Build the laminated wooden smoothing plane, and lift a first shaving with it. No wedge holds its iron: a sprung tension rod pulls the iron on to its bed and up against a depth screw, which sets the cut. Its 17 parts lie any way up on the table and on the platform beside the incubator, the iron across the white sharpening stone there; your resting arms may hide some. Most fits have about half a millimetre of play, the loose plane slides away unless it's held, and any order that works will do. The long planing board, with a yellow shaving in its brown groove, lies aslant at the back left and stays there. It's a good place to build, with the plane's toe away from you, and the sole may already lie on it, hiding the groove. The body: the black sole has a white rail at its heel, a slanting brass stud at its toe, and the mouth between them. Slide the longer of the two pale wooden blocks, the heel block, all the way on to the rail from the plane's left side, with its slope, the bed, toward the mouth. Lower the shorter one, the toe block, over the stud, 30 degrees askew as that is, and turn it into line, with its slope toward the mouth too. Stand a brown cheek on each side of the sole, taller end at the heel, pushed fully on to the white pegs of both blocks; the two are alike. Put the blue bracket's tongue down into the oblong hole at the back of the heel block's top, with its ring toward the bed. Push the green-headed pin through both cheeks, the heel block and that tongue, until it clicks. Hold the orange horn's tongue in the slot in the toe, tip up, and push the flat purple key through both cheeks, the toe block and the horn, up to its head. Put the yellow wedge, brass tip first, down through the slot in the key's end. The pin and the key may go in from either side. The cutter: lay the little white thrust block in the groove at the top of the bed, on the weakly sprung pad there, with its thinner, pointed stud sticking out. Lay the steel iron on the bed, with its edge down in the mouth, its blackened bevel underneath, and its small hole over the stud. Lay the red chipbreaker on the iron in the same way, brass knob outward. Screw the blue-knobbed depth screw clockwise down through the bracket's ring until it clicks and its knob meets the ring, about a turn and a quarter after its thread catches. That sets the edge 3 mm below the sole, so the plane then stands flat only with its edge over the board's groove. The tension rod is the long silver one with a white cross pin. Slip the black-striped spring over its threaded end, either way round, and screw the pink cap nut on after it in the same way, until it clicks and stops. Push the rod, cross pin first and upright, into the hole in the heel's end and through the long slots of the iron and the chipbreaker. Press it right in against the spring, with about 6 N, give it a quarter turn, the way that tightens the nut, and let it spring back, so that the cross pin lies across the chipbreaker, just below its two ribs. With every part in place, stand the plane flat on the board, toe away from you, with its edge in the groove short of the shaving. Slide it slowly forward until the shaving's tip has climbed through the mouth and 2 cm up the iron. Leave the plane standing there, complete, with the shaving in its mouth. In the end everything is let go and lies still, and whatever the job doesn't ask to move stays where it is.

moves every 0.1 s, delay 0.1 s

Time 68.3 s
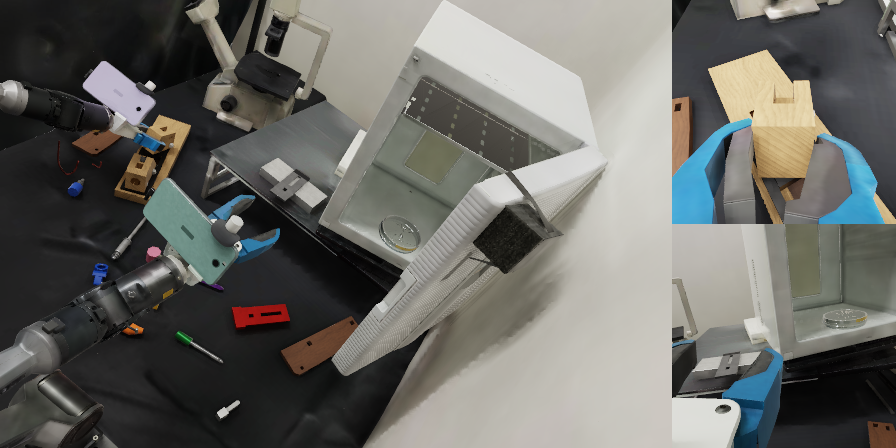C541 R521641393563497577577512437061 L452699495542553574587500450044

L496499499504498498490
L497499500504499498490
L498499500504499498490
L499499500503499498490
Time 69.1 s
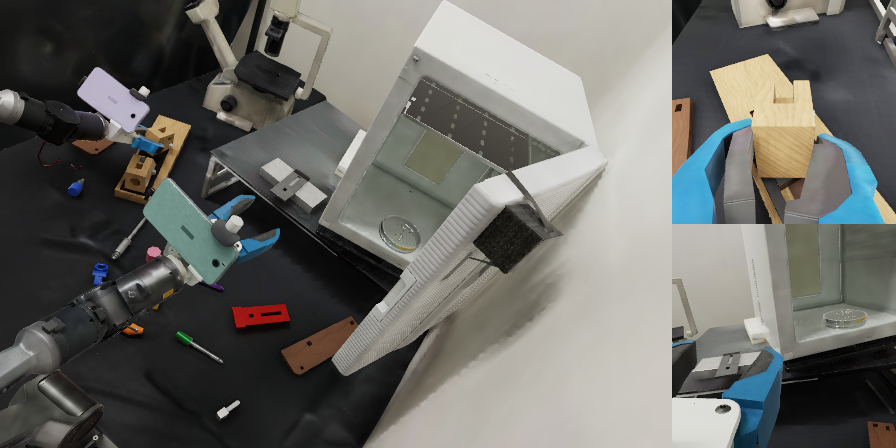C541 R521641393563497577577512437061 L452700495544547576587500450044

L499501501
L499501501
hold
L499501501
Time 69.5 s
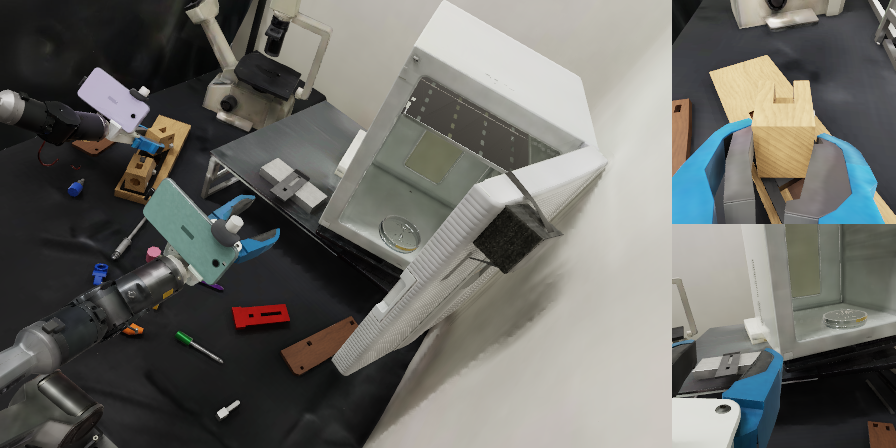C541 R521641393563497577577512437061 L452700495544547577587500450044

L499501501
hold
hold
hold
hold
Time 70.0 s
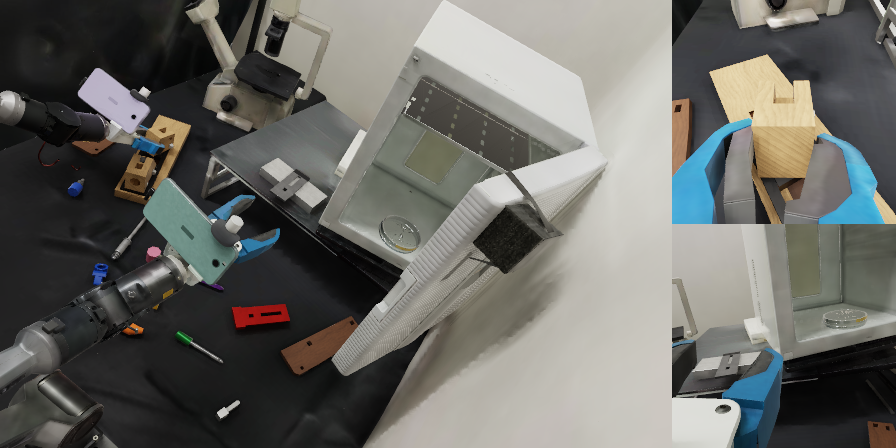C541 R521641393563497577577512437061 L452700495544547577587500451044

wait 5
L499500501500499500490
L500500501500497500490
L500499501500493500490
L500499501499490500490
L500499500499488500490
L500499499499487499490
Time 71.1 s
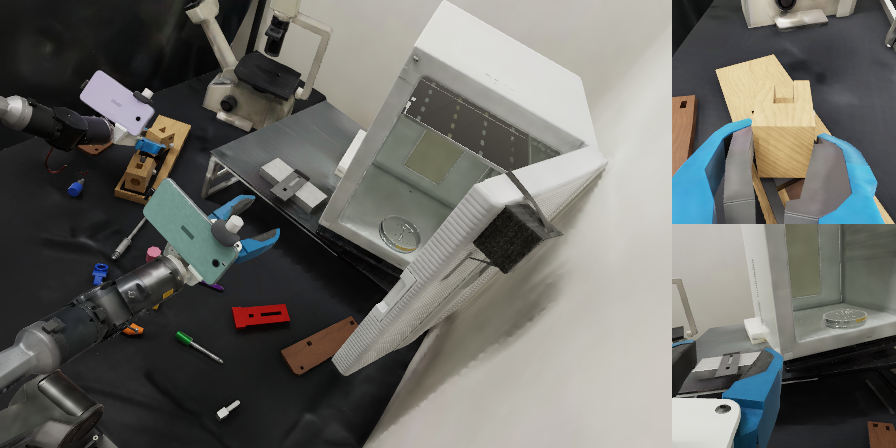C541 R521641393563497577577512437061 L452700495536547581591501459044

L500499498500486499490
L500499498500486499490
L501499498499486499490
L501498498499487499490
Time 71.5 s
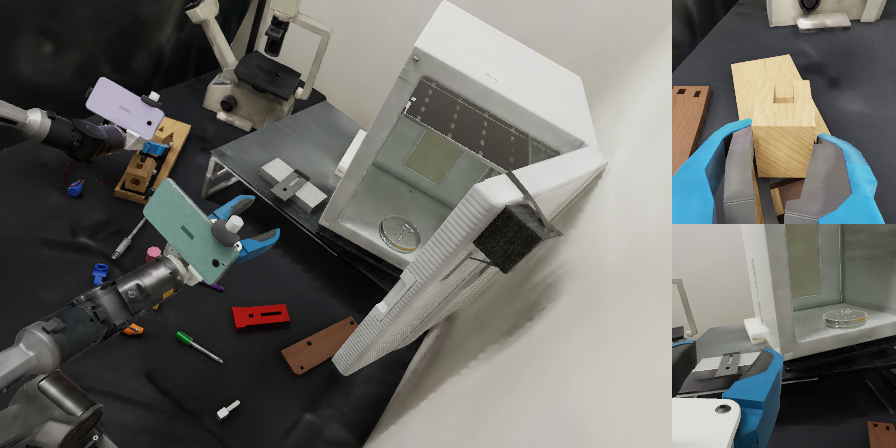C541 R521641393563497577577512437061 L452700495523546586597500474044

L501498497499487500490
L502499497499487500490
L502499496499488500490
L502499496499489499490
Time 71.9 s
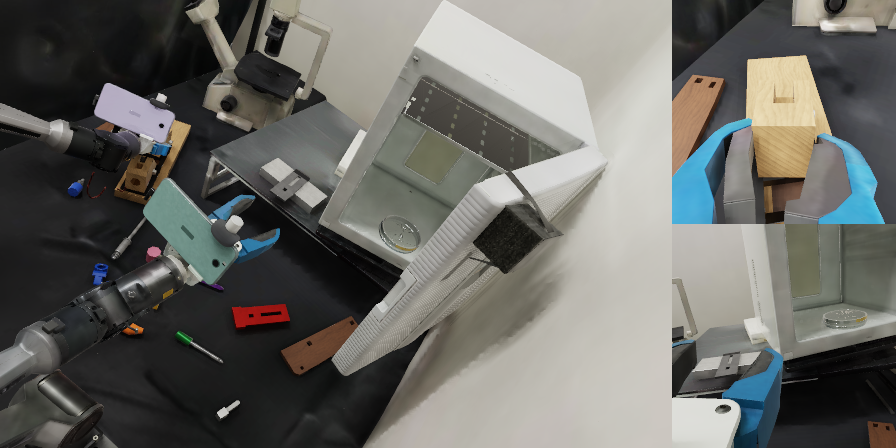C541 R521641393563497577577512437061 L453700495509547588599501489044

L502499496499492499490
L502499496499494500490
L502499496500497500490
L502499497
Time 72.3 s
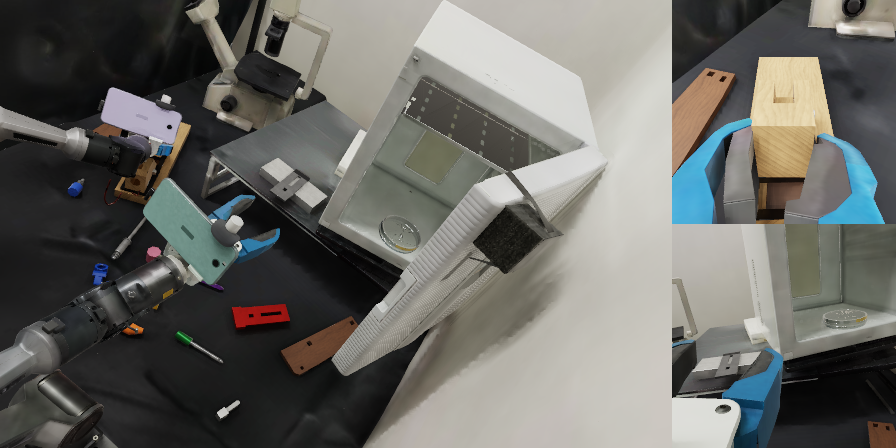C541 R521641393563497577577512437061 L453700494502547588600500498044

L503499497
L503499497
L503499497
L503499498
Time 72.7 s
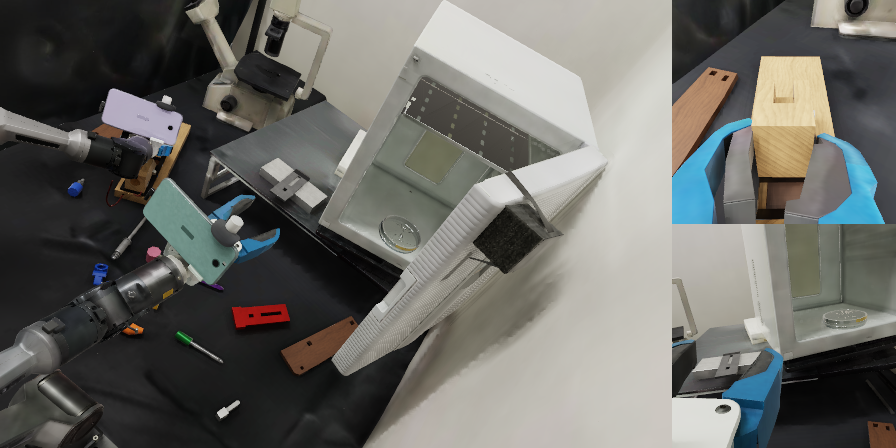C541 R521641393563497577577512437061 L452700494501546589600501499044

L503499498
L503499499
L502499499
L502499499
L502499500
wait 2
L501499500500500500514
L501499500500500500514
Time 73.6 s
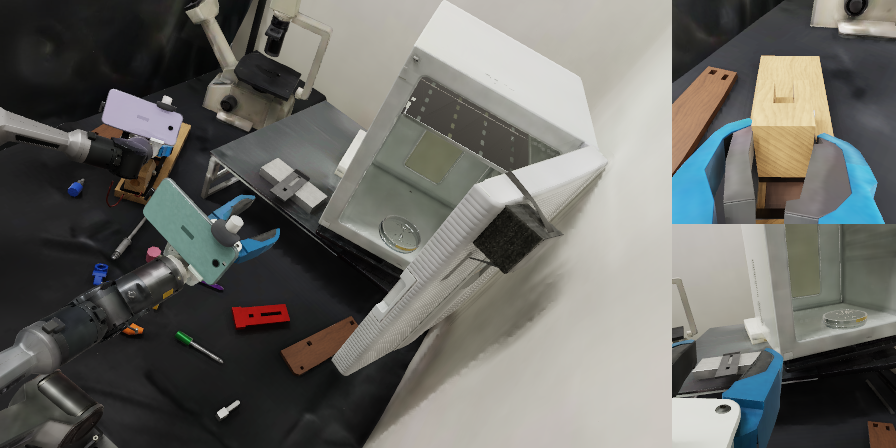C541 R521641393563497577577512437061 L453700494501547588600500499047

L501499500500501500510
L497501501
L496502502
L497502502
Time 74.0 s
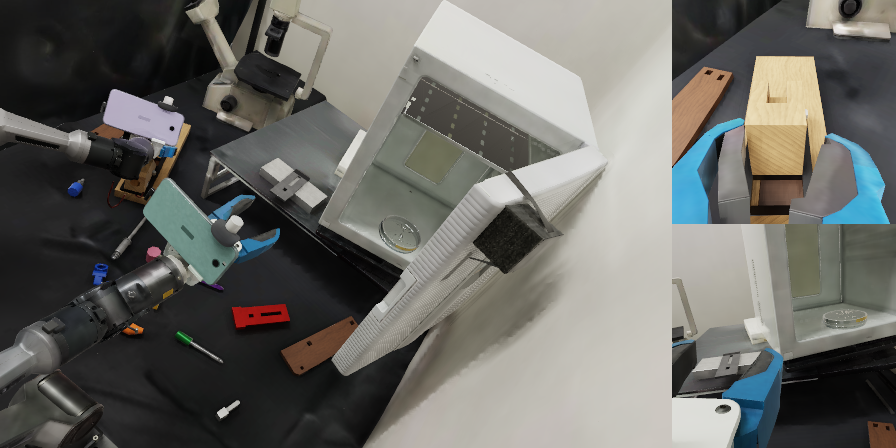C541 R521641393563497577577512437061 L454699493502547588600500498056

L498501502
L498497494
L497494486
L497491480
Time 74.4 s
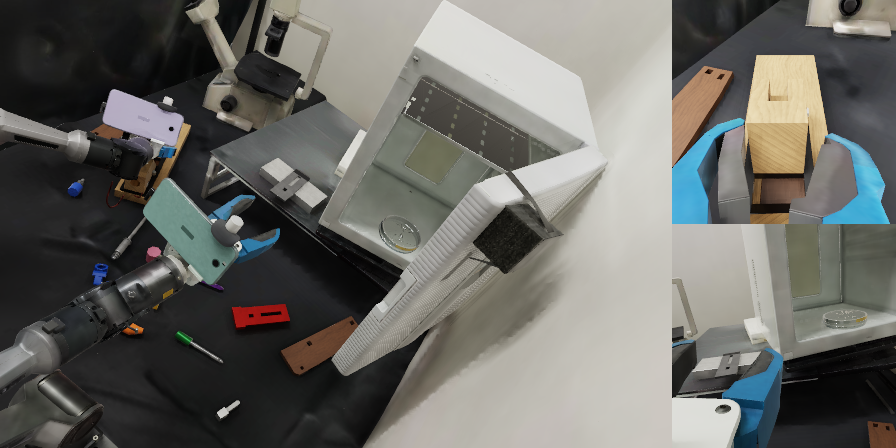C541 R521641393563497577577512437061 L454699492503547588600500497056

L498490477
L497492479
L496494483
L495496487
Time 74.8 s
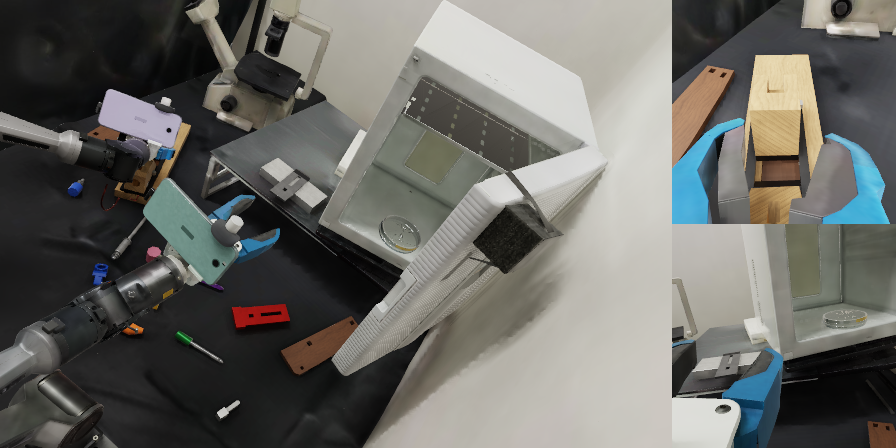C541 R521641393563497577577512437061 L454695486504546589600500496056

L495497489
L495497489
L495497489
L495497489
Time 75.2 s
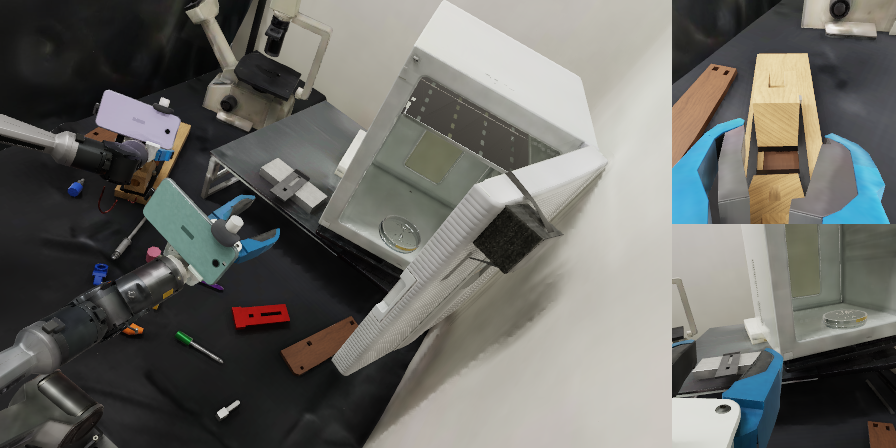C541 R521641393563497577577512437061 L454694483504546589600500496056

L495498491
L496499494
L496500496
L496501498
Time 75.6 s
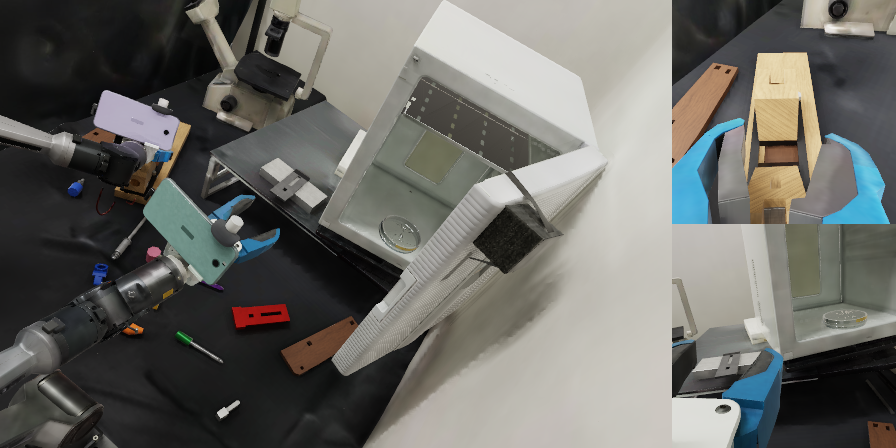C541 R521641393563497577577512437061 L454693481504546589600500496056

L496500498
L496500498
L497500498
L498500499
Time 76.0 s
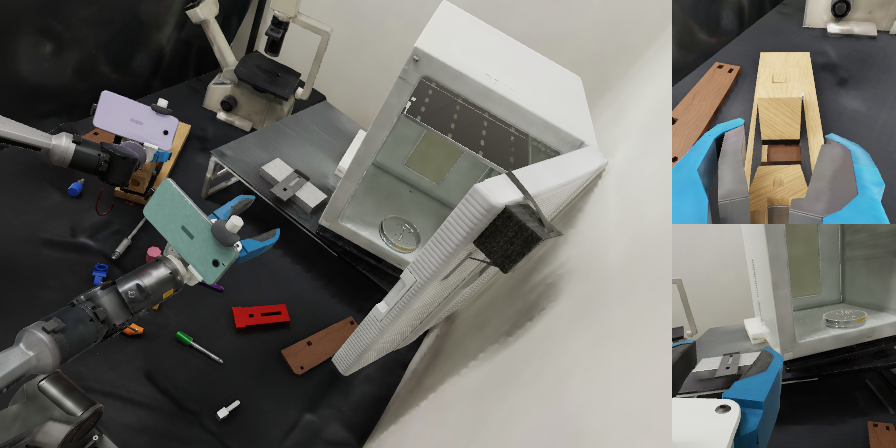C541 R521641393563497577577512437061 L453693481502546589600501497056

hold
hold
hold
L492501502497499501505
L485502504495499503505
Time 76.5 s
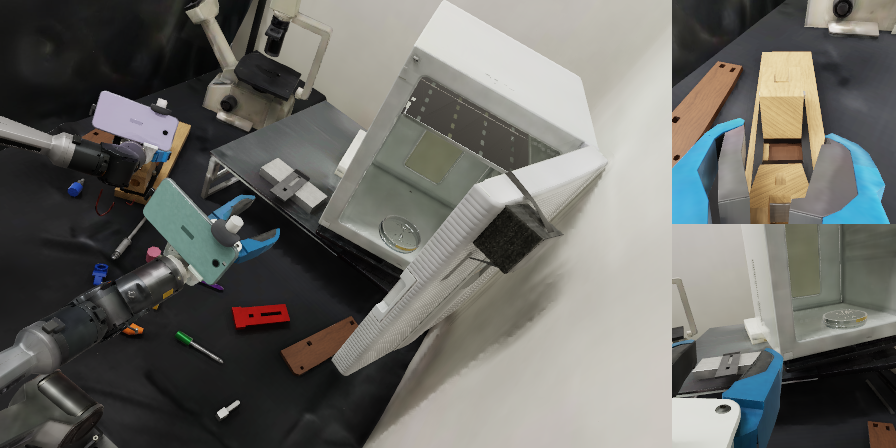C541 R521641393563497577577512437061 L453694480502547588600500497058

L472504507490501505512
L461504512487501507510
L464505512488502507506
L465504509488505506512
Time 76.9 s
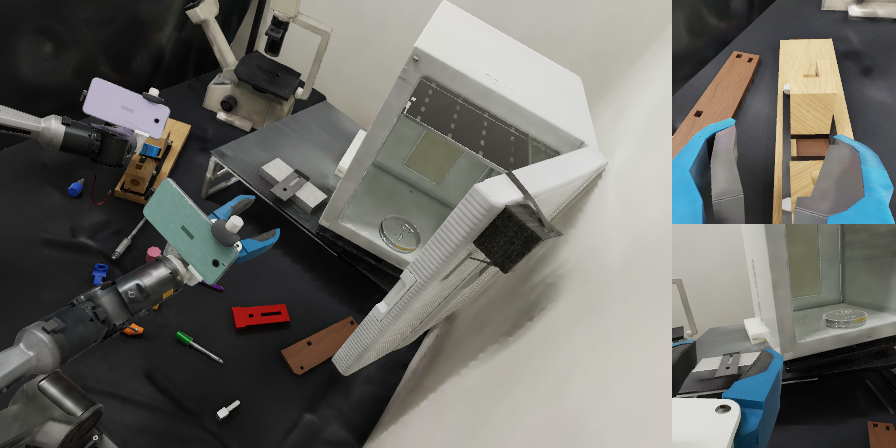C541 R521641393563497577577512437061 L441694482498557582600505499069

L465505506486507505512
L472504504488508504506
L474505511488509502508
L477508516488511501508
